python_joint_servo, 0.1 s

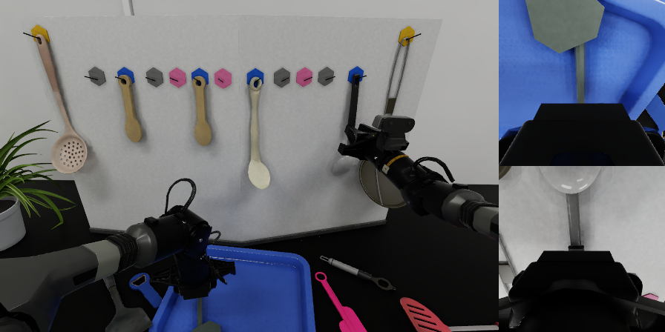R joints -6 112 -88 -34 -36 33, 586 -300 358, 96 17 21, -17 98 2, 30. L joints -33 119 -90 10 57 -45, 392 82 63, 26 3 -97, -12 99 0, 32. Camera 1 -12 549, 90 -4 -43, -5 -100 0
right.servo_j([-0.104, 1.959, -1.536, -0.589, -0.634, 0.571])
right.gripper.move(0.030)
left.servo_j([-0.578, 2.070, -1.578, 0.179, 1.002, -0.791])
left.gripper.move(0.032)

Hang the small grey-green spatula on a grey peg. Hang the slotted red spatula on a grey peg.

right.servo_j([-0.139, 1.853, -1.358, -0.547, -0.683, 0.527])
right.gripper.move(0.031)
left.gripper.move(0.033)
